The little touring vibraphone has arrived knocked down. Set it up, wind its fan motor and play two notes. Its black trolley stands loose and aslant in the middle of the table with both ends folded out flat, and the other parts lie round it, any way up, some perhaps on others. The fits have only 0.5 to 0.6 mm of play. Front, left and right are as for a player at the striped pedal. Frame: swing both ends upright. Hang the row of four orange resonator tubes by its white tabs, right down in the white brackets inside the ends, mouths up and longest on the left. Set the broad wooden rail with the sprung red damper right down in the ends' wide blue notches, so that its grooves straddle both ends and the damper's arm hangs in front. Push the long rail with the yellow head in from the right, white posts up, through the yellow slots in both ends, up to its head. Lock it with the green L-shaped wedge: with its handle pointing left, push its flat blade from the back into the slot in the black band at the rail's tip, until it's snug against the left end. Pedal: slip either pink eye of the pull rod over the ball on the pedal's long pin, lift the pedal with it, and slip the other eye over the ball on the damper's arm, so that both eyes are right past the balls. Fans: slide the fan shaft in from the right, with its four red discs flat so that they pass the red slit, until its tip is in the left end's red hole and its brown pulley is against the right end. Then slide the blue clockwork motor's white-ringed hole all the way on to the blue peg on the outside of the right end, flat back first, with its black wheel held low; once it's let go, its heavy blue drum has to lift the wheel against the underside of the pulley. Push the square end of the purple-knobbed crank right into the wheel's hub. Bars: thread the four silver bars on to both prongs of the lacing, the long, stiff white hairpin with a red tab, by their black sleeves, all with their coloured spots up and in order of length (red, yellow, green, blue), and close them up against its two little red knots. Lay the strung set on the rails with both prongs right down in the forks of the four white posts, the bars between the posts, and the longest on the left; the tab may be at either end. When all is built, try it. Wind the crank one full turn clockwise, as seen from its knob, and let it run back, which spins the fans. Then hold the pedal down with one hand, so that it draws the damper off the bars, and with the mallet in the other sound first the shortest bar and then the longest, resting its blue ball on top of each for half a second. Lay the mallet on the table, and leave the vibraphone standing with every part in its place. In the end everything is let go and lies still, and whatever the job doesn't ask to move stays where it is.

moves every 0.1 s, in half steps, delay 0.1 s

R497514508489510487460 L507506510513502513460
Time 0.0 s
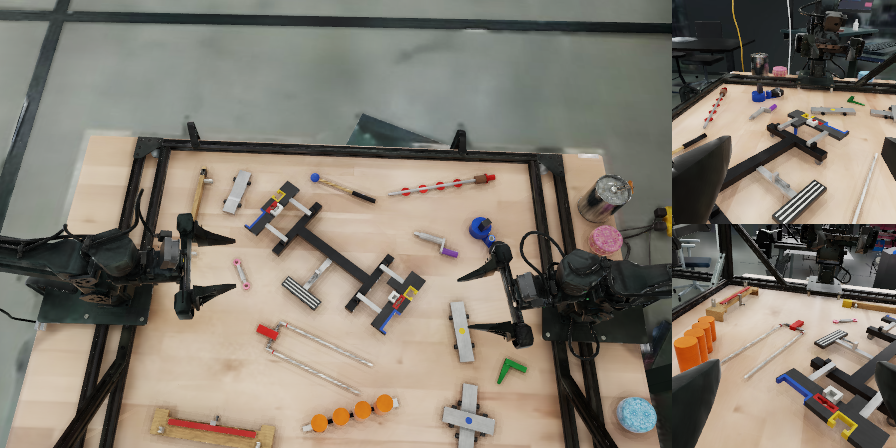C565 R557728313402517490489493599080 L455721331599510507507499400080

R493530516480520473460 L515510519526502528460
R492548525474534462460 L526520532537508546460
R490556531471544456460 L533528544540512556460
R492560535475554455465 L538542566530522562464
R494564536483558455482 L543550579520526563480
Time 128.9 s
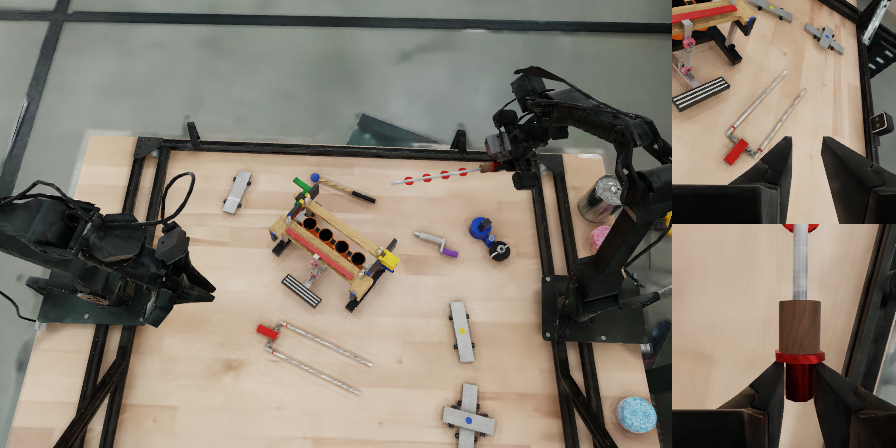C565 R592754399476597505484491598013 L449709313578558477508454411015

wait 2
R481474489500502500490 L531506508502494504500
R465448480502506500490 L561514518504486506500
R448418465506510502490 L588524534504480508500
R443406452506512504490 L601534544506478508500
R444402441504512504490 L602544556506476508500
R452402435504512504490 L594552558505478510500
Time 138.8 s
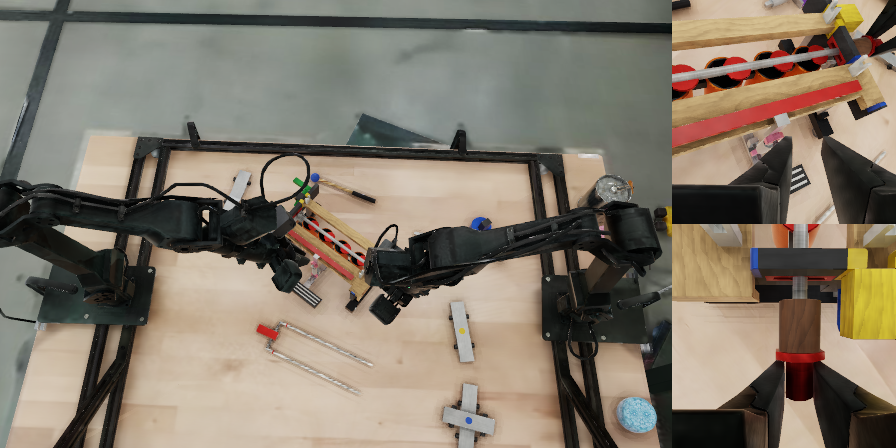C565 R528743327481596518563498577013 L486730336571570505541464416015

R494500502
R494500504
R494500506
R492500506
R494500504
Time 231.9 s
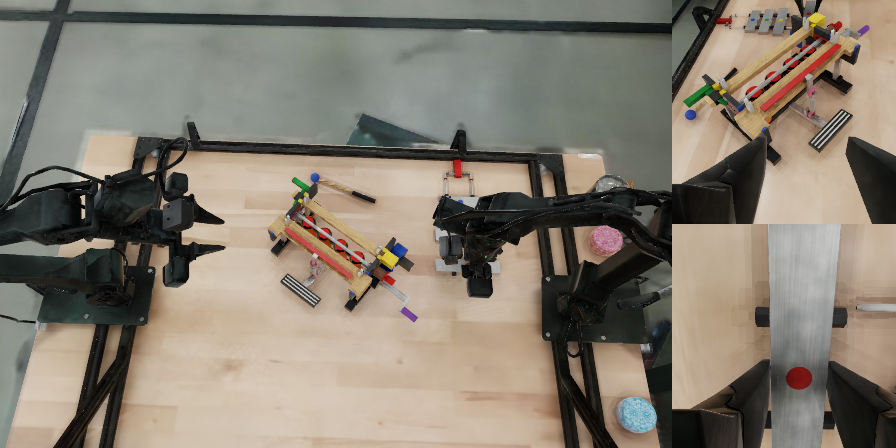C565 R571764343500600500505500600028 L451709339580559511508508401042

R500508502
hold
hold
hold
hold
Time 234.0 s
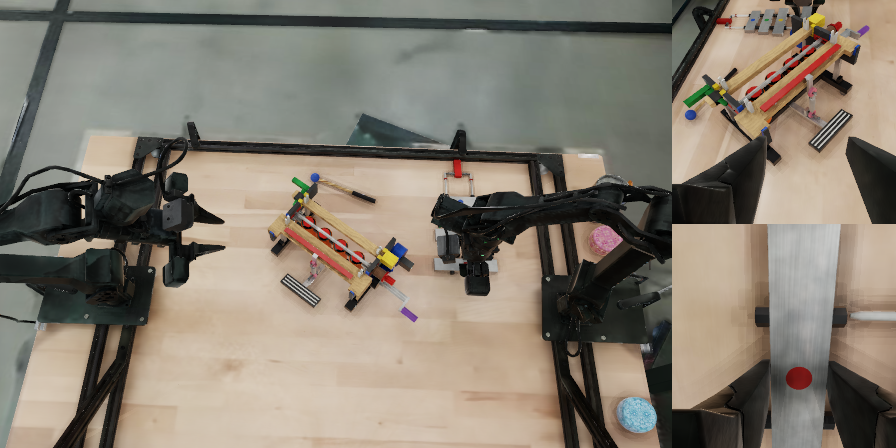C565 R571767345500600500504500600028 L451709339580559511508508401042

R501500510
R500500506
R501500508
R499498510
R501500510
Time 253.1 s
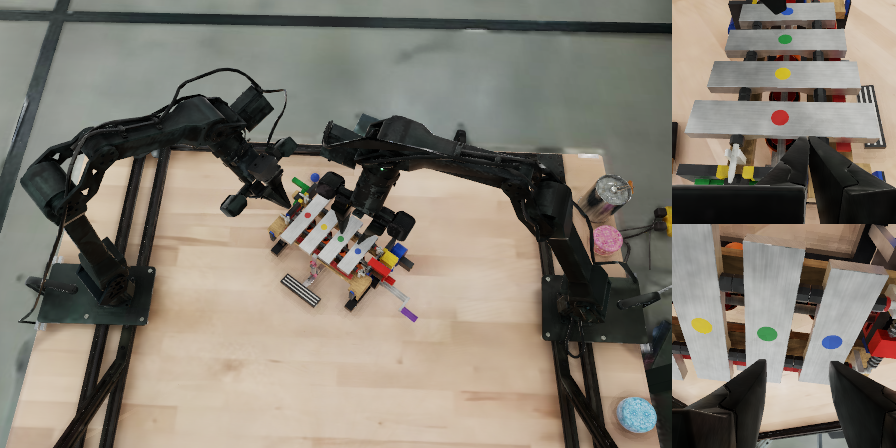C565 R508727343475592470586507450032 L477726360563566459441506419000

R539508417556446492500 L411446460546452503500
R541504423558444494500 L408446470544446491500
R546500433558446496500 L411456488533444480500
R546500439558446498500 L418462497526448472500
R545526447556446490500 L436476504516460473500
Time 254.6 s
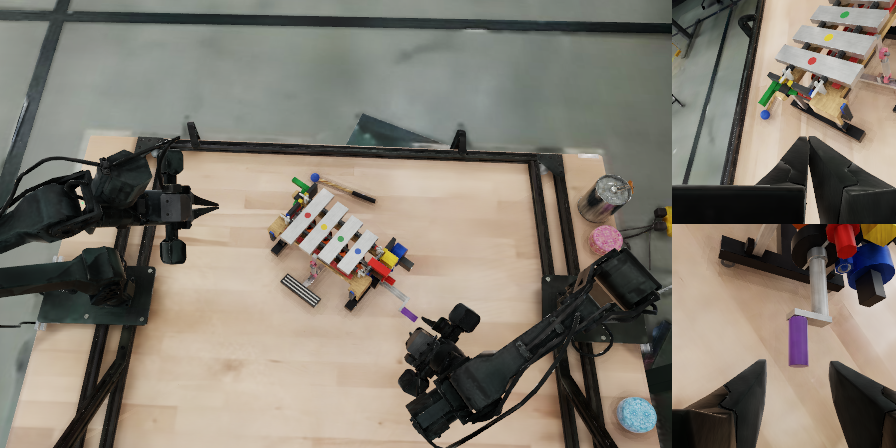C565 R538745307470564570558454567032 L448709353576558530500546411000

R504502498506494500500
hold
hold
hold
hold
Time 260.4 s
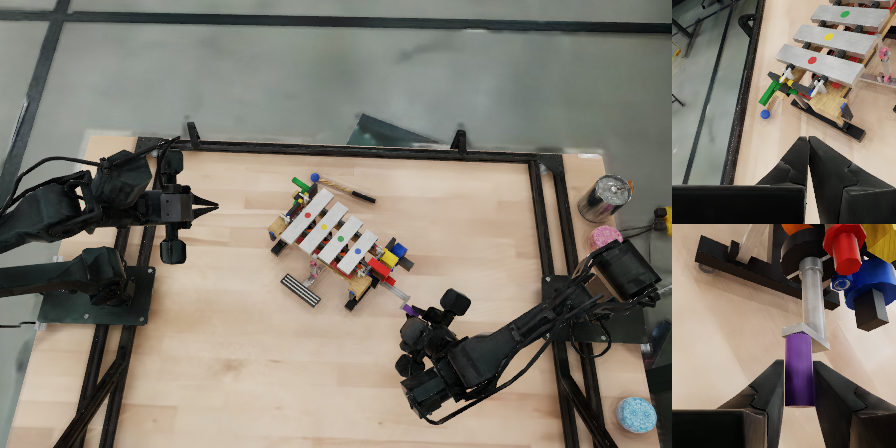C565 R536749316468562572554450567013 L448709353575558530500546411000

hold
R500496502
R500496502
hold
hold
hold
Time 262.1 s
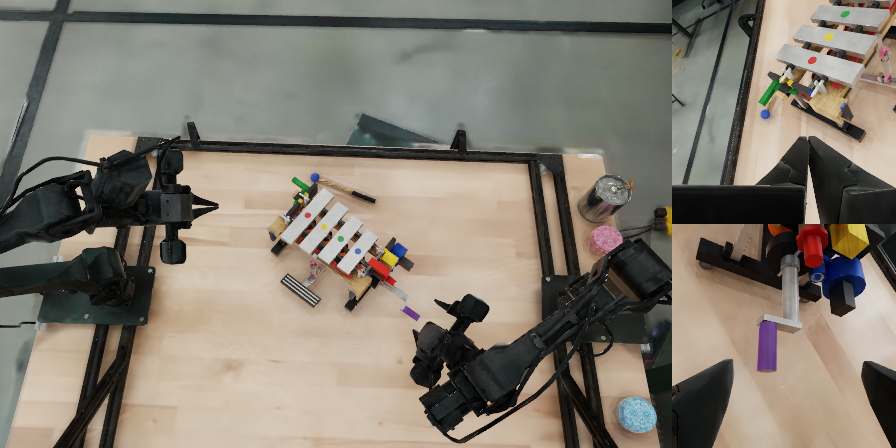C565 R542742311468561572555450567066 L448709353575558530500546411000

hold
R500502496
R502502498
hold
R500504498
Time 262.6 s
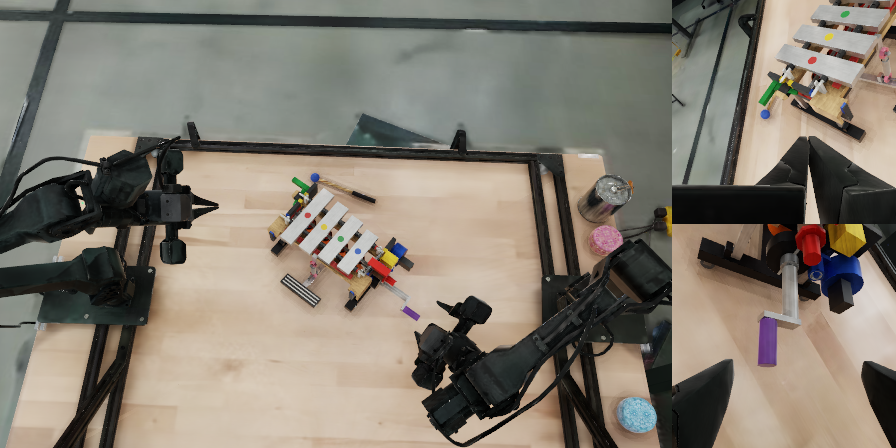C565 R543742310468561572555450567066 L448709353575558530500546411000

hold
hold
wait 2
R498524502500498500460
R496546504500498500460
R497558508500498500460
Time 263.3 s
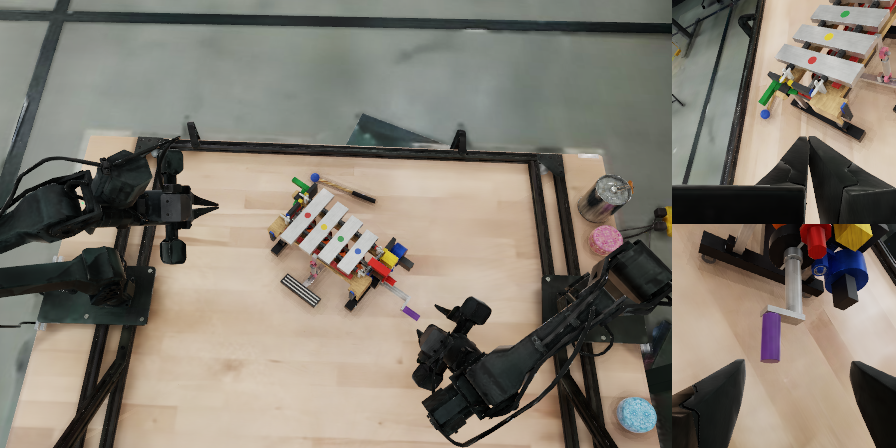C565 R543745310467561572554450568044 L448709353575558530500546411000

R499556508502500500467
R498532506502500500479
R500510502500500500495
hold
hold
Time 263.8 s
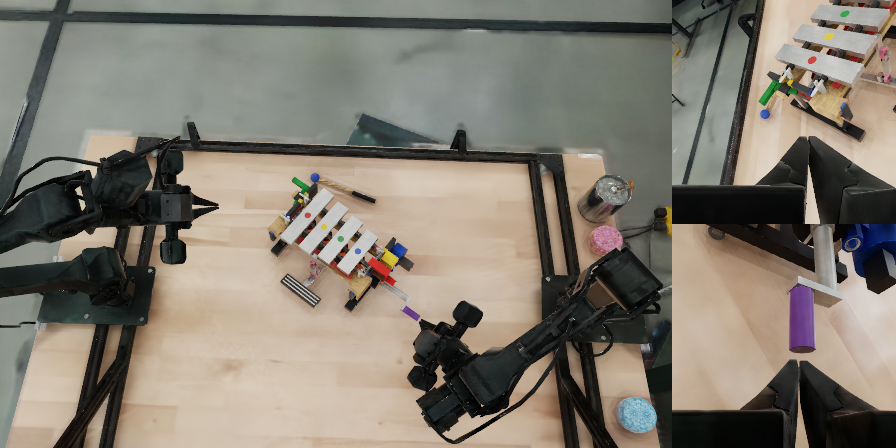C565 R542753311467561572554450568000 L448709353575558530500546411000

hold
R496498502
R494494502
R492494503
R492494503
R492494504
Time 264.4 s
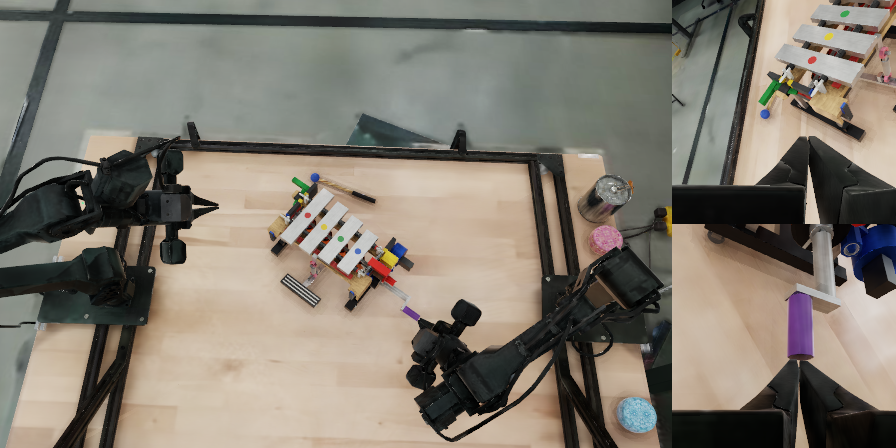C565 R541753312467561572554450568000 L448709353575558530500546411000

R492494503
R496496502
R496498500
R500500500
hold
hold
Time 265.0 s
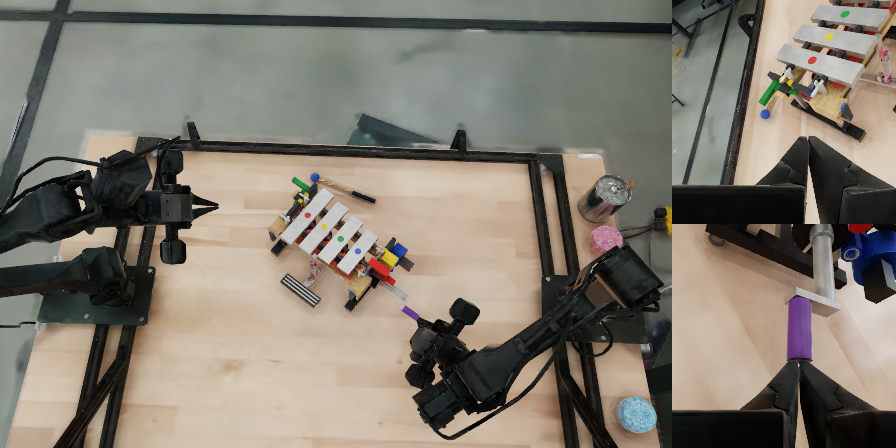C565 R541752312467562571553449568000 L448709353575558530500546411000

hold
hold
R504480496
R509462491
R498452506
R485456523
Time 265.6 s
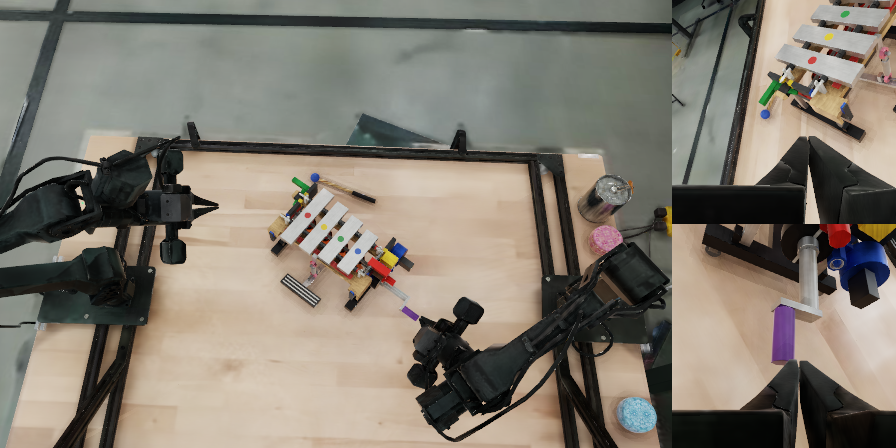C565 R542747312467561572554450568000 L448709353575558530500546411000

R471470542
R463484550
R463494550
R467496544
R474500532
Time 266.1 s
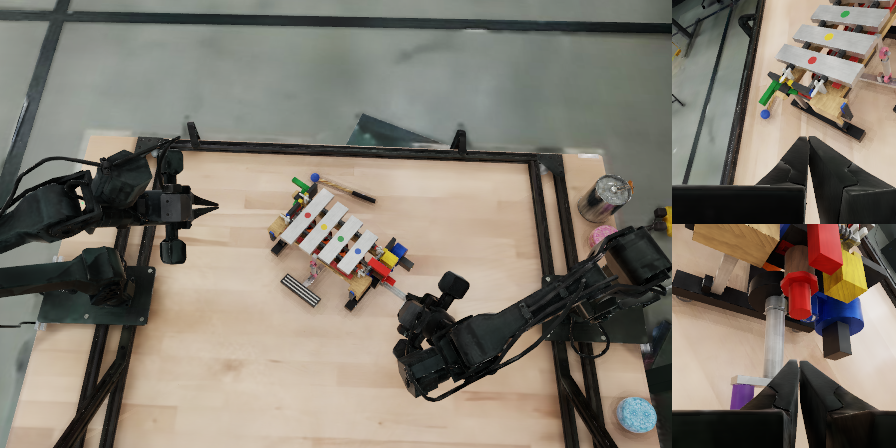C565 R534742322467561572553450568000 L448709353575558530500546411000

R473502524
R485504511
R496502502
hold
hold
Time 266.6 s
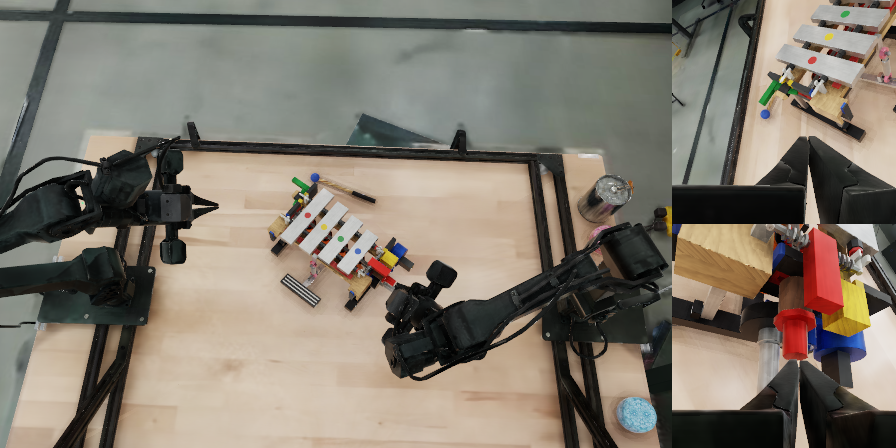C565 R530742326467562571553450568000 L448709353575558530500546411000

hold
R496502500
R494502504
R494498504
R494500504
R494502504
R494500502
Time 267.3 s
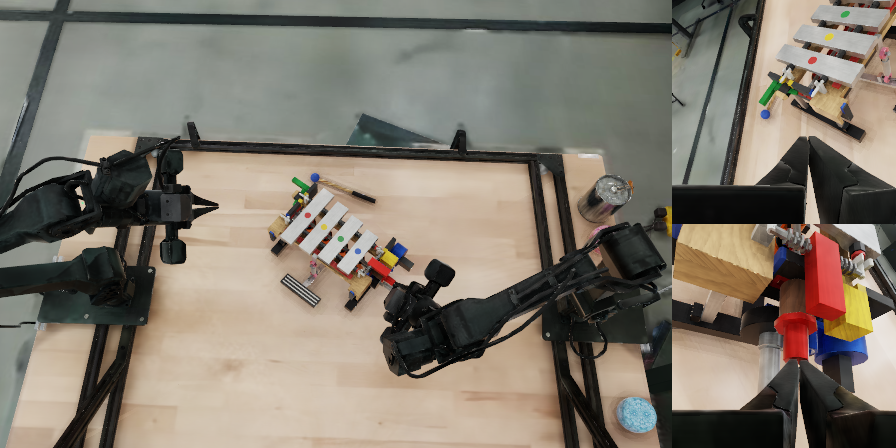C565 R529742327467562571553450568000 L448709353575558530500546411000

R500500500
hold
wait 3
R507492490500500500524
R515486479500500498524
R520466471500500500518
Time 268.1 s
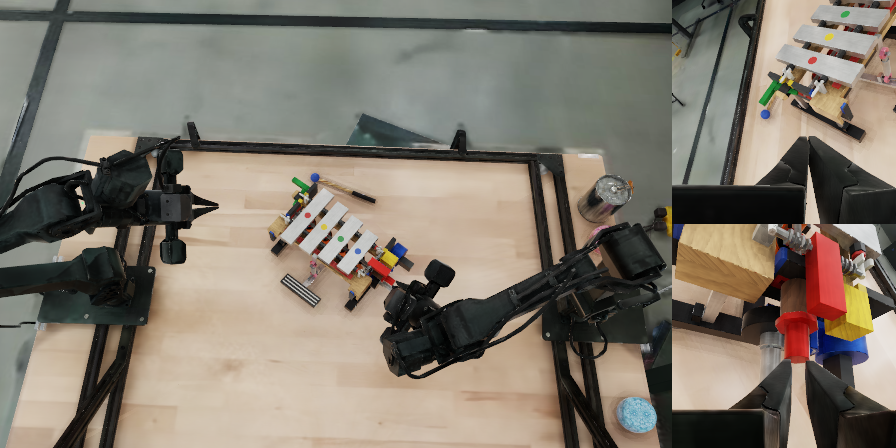C565 R530742326467562571553450568014 L448709353575558530500546411000

R524454468
R524426498496504500500
R524406533496510500500
R533394554496512500500
R541394553494510500500
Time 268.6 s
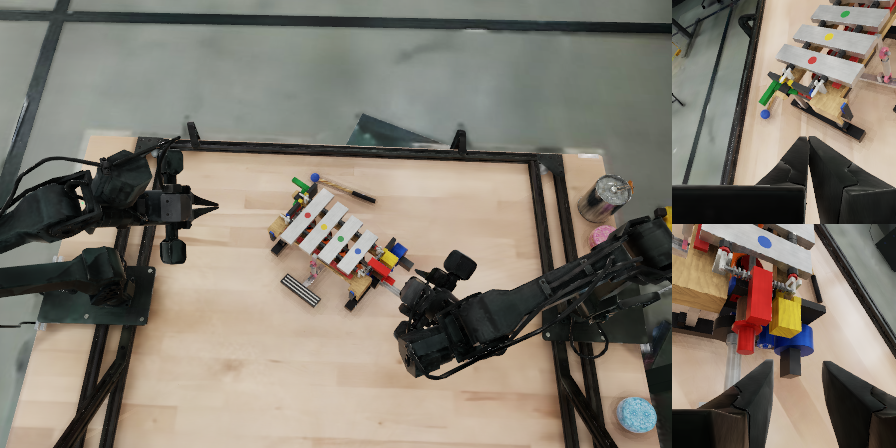C565 R535724327470563572557451566024 L448709353575558530500546411000

R548404559492512503500
R550414561488514505500
R500484562475516518500
R446548562462516530500
R420570573462512538500
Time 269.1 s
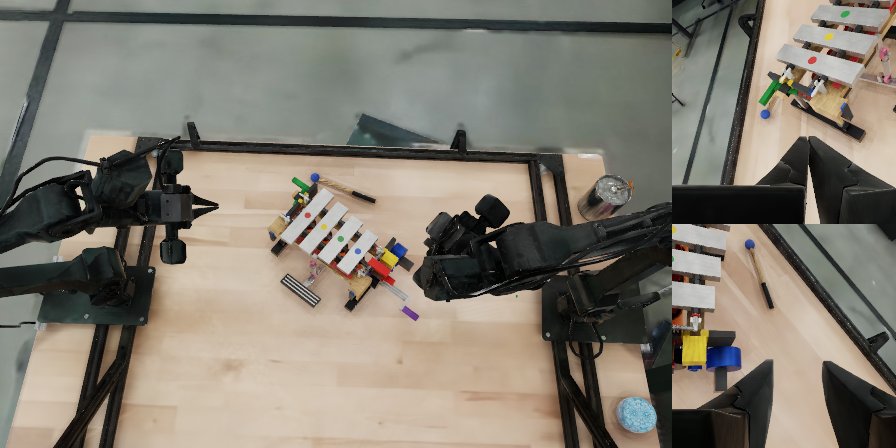C565 R541709342473570566569465564024 L448709353575558530500546411000

R419556583469508542500
R432536600479504545500
R439524608485500547500
R457504617495500546500
R472492620503498548500
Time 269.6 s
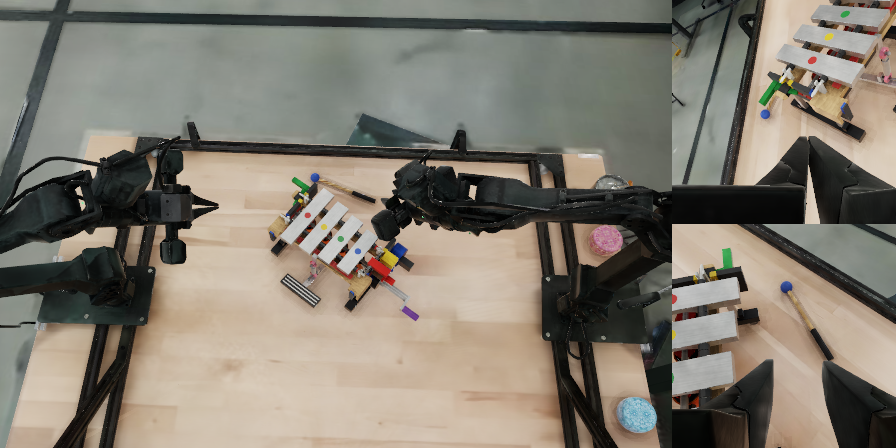C565 R524720366449568553577509563024 L448709353575558530500546411000

R494478623513496545500
R508470622519494543500
R518488601526490530500
R521514579529484520500
R506570528522478501500
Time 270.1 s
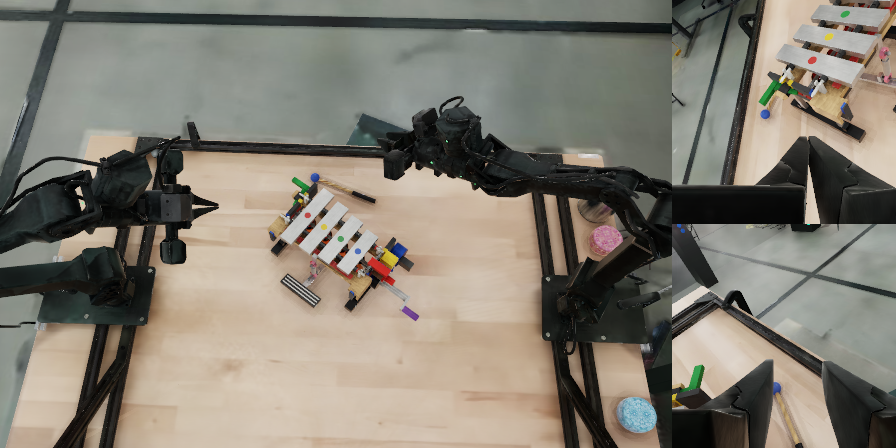C565 R524717395428539557568525569024 L448709353575558530500546411000

R492608493515476485500
R488630467511474477500
R496626464511474477500
R503616458511472479500
R511610455511474481500
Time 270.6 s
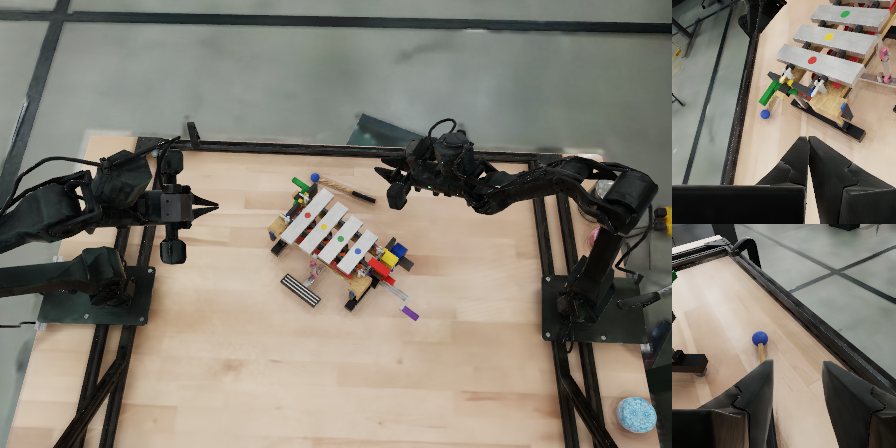C565 R524743392421541546553509584024 L448709353575558530500546411000

R512584461509478487500
R512564467507484490500
R505532480504490494500
R501512492
hold
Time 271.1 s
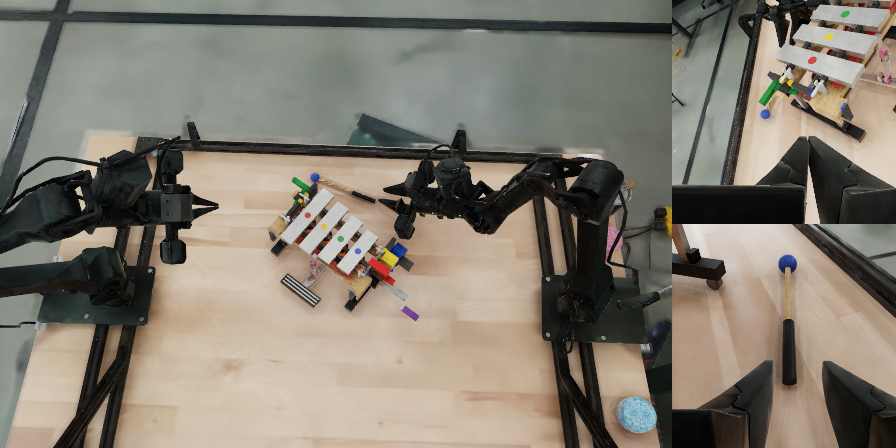C565 R527759384419546537541499591024 L448709353575558530500546411000

hold
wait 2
R478512507
R457522517
R453522519
R461522516
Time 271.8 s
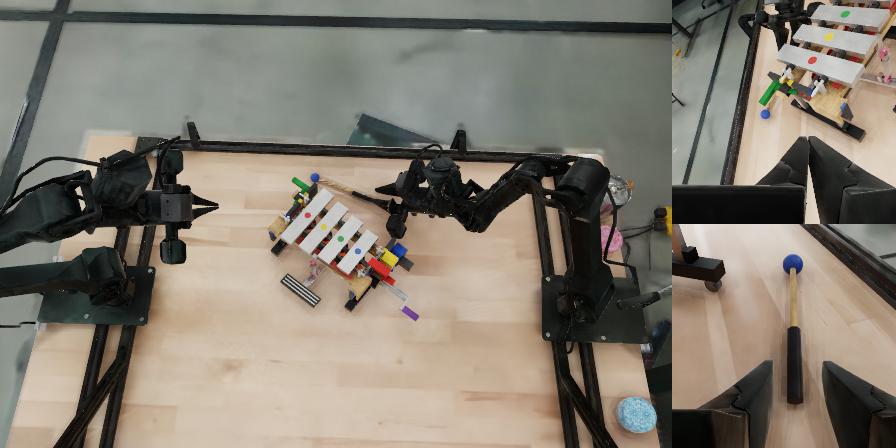C565 R522762386419546536540499592024 L448709353575558530500546411000

R465520516
R465518514
R479510509
R494504502
hold
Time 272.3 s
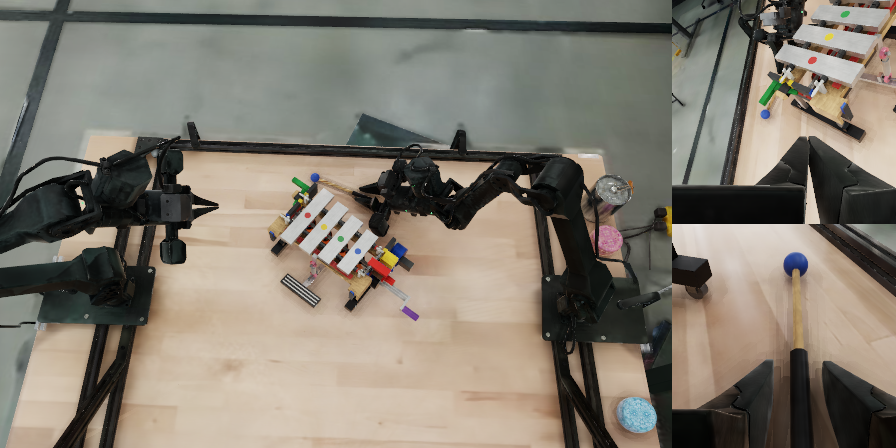C565 R514766389419546536540499592024 L448709353575558530500546411000

hold
hold
hold
R500502498500500498476
R500502500500502498476
R498498500500500500488
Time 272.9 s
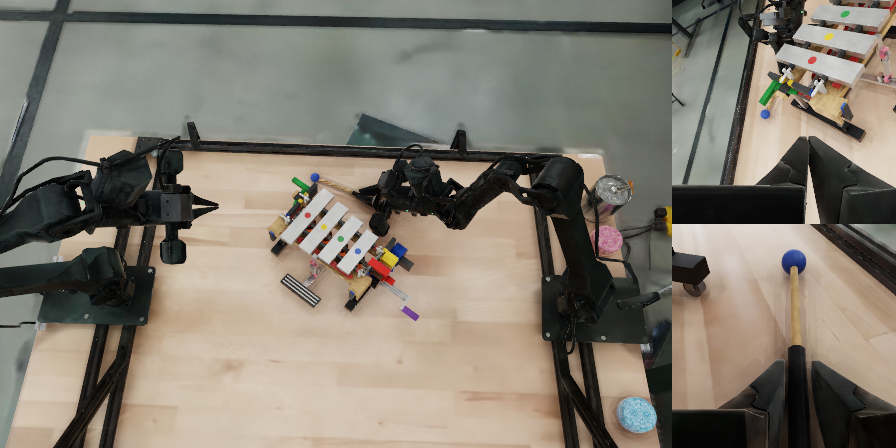C565 R515766389419547536540499592011 L448709353575558530500546411000

R500498502500500502492
R500500502500500500492
R498498500500500500492
R500474500
R500444500
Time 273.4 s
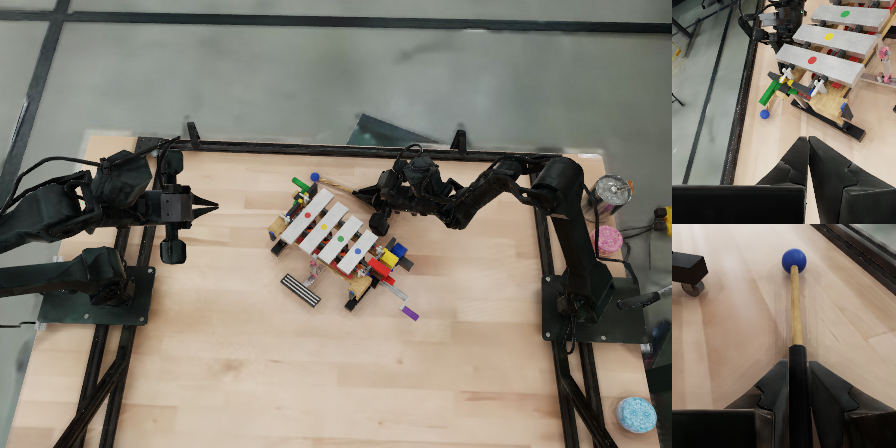C565 R515765389419547536541499591009 L448709353575558530500546411000

R502436500
R502442500
R502466500
R500488500
hold
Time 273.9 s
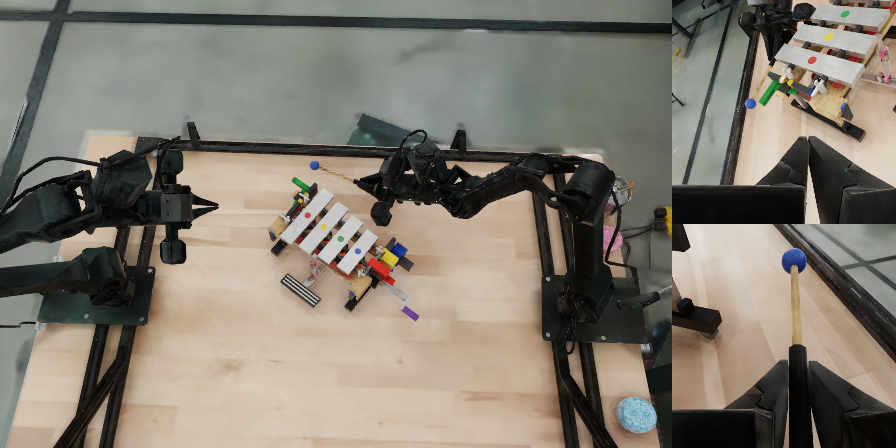C565 R515754389419547536541499591009 L448709353575558530500546411000

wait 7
R496468498 L514510499486490503500
R490432499496502502492 L528518498470480508500
R492398493494502504492 L548532493459464511500
R497382486494502504492 L557542488453454511500
R509376477494502502492 L565554478457446513500
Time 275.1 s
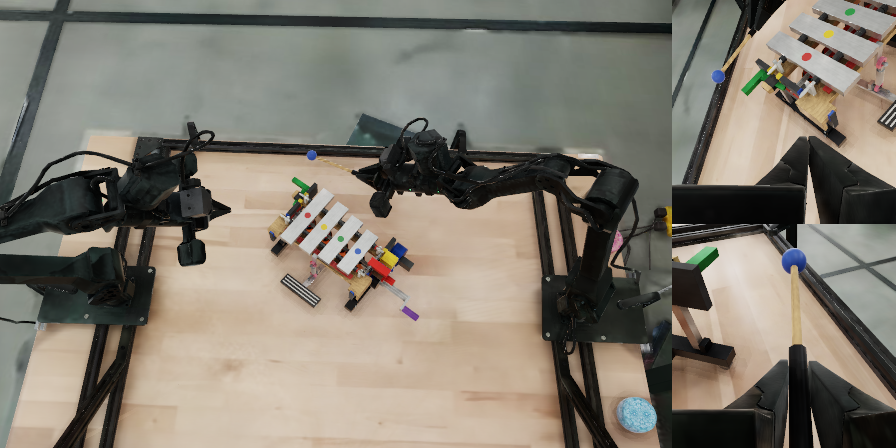C565 R513740388419546536541502591009 L454714352566569530515527405000

R514376473494502504492 L568562472459442513500
R526380468494502504492 L572564459470438508500
R532382464494502504492 L569572452476436506500
R541386455494502504492 L562576442488440501500
R549392451494502504492 L556578440496442496500
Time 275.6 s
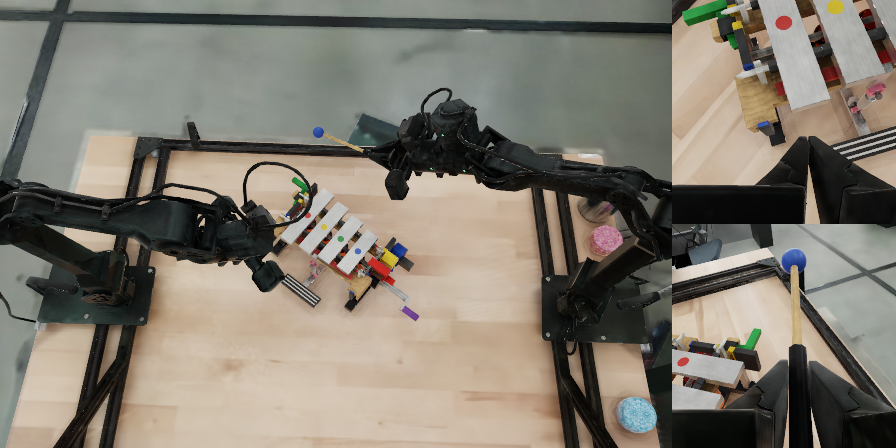C565 R518709381418546535543508590010 L471731342542583538560506420000

R552416439494500500492 L546576437501450490500
R549436425494498496492 L538570439503456486500
R530500410495492488492 L525556450505468488500
R514554403497488482492 L518544461505476488500
R512584399499484478492 L509522481504488494500
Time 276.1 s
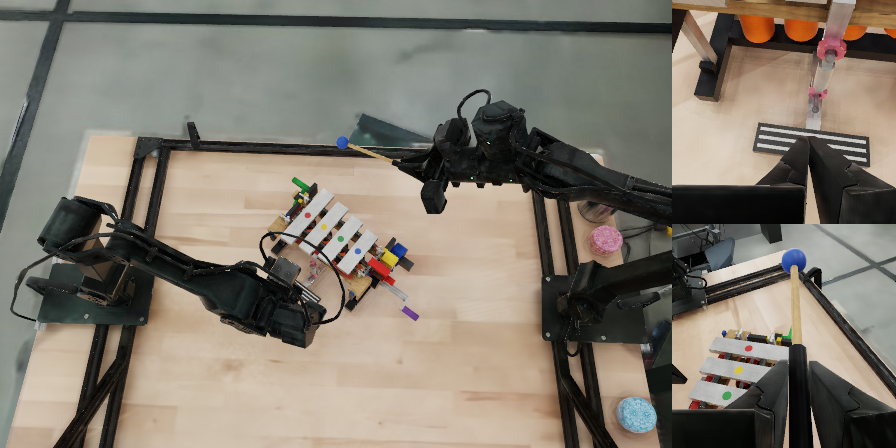C565 R528694365418549531541511590010 L480747329532579553585501447000

R518578399501482478492 L504506494
R524576408503484478492
R529572414503484478492
R530558434503488482492
R525544450503490488492
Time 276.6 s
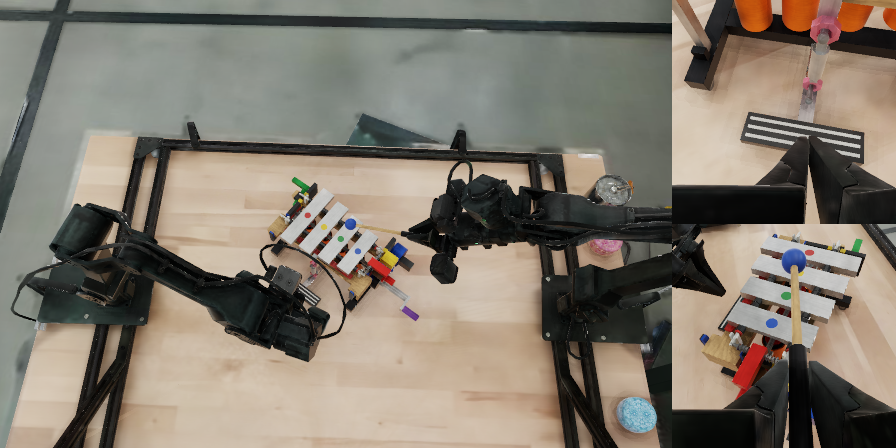C565 R533716339427565520528502596010 L481750327531577556588500452000

R515524477504494494492
R506506494
hold
hold
hold
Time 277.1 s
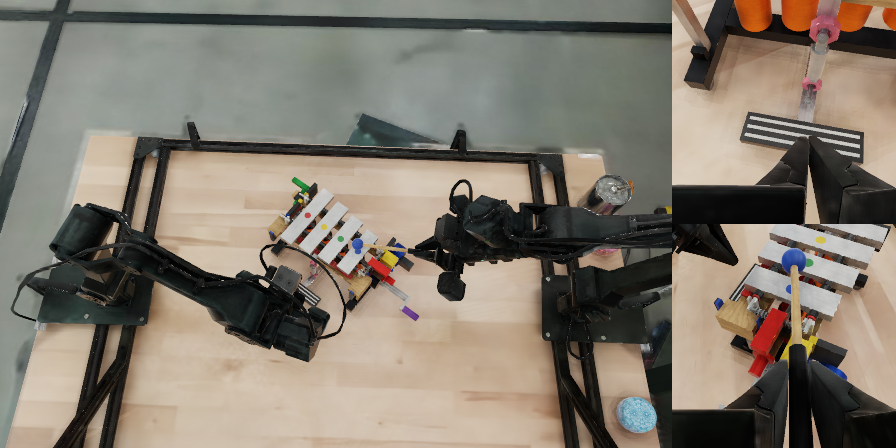C565 R536720335429568518525500597010 L481750327531577556588500452000

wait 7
L507520510
L513538521
L513540523
L509534515
L504528506
L500524502
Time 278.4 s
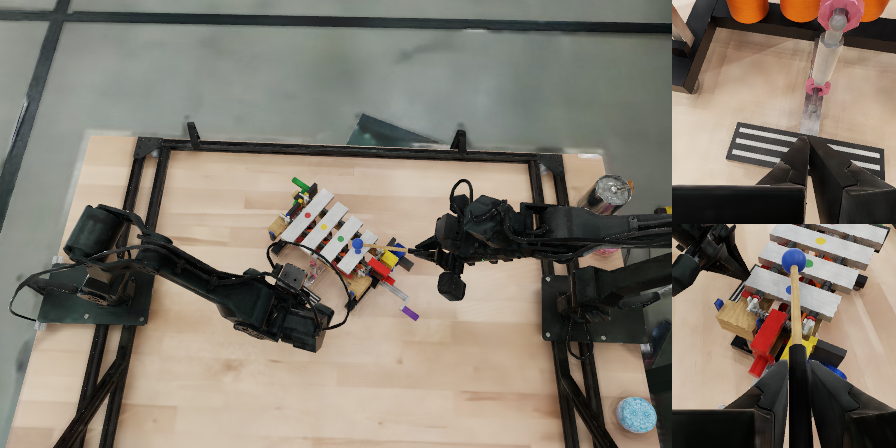C565 R536720335429567518525500597010 L483757331531577556588500452000

L500520500
L500522500
L500514500
L500506500
hold
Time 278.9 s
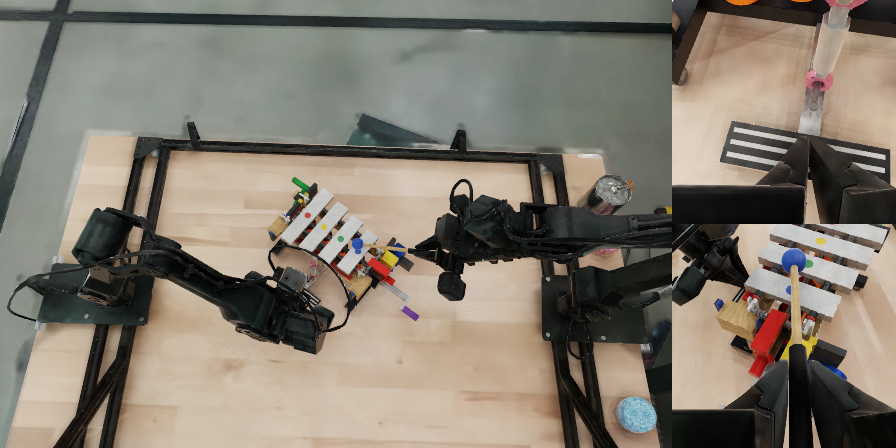C565 R536720335429567518525500597010 L483762331531577556587500451000

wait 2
R500516500
R502530498
R502532498
R500524500
R500520500
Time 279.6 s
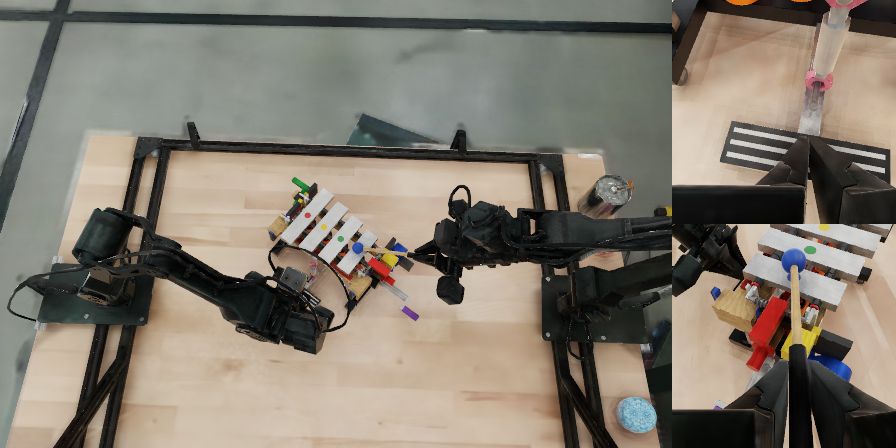C565 R536724334428567518524499597010 L483762331531577556587500451000

R500520500
R500510500
R500508500
R502506500
R502506500
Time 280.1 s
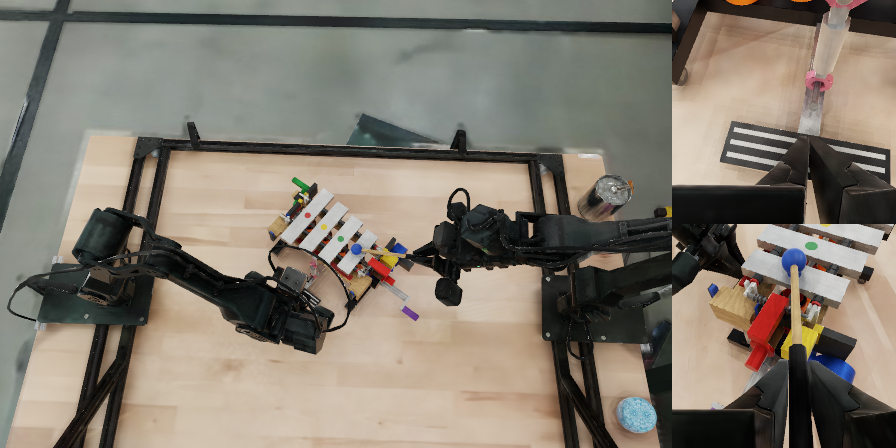C565 R536726334427566519524499597010 L483762331531577556587500451000

R502504500
R502506500
hold
R502504500
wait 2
R490480507
R483458515
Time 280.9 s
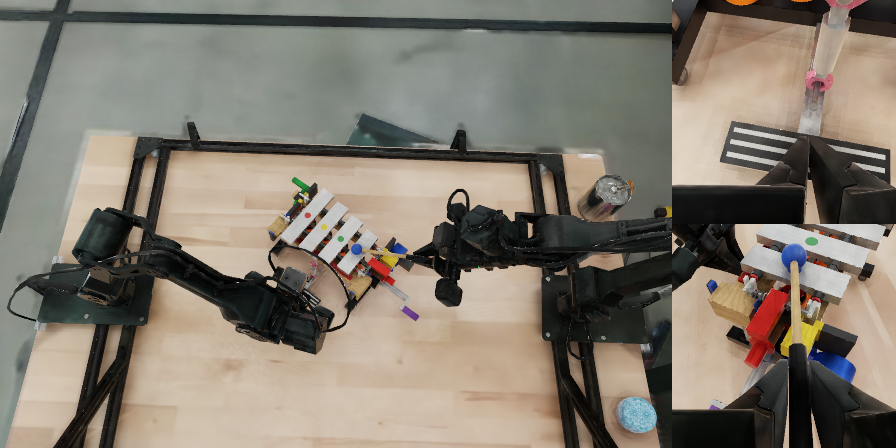C565 R536727335428567519525499597010 L483762331531577556587500451000

R454466539
R427482557
R416492565
R416492567
R429500557500500504492
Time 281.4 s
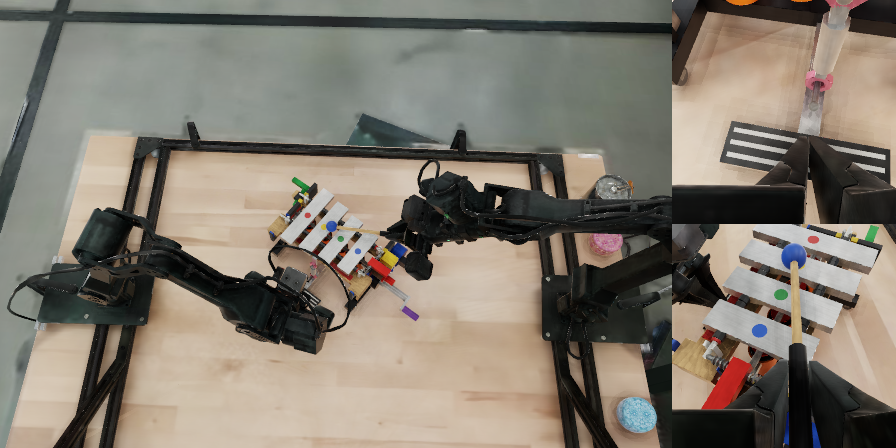C565 R524723345429568519525500597010 L483762331531577556587500451000

R443504544
R467516522
R487520509
R496520502
R498516502
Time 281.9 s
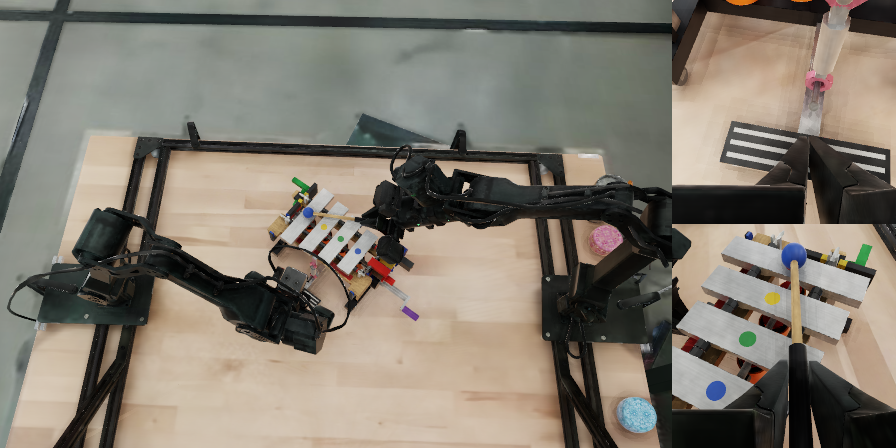C565 R513727354428567519525500597010 L483762331531577556587500451000

R500512500
R500506500
hold
hold
hold
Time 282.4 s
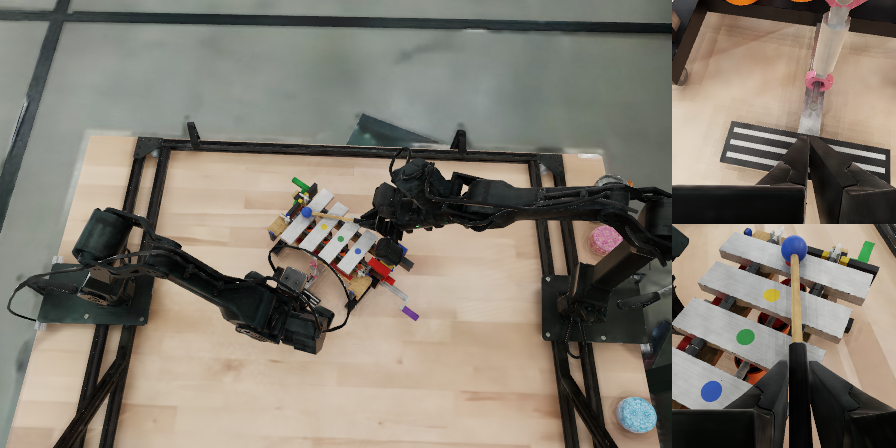C565 R513728354428567519525500597010 L483762331531577556587500451000

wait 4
L498490500
R500502500 L498478500
L498470496
L496468494
R509478491 L489454483498502498500
R521456483 L482442473496504498500
